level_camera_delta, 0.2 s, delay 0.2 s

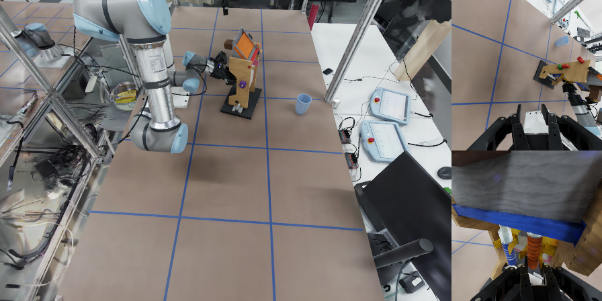R 76 835 1066, 87 49 8, 9 0 -100, 27. L 1 661 1467, 6 89 -45, 12 -45 -88, 49. Camera 1008, 0 82 58, 100 0 0

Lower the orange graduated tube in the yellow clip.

R500515500500500501473 L500500500500500500499
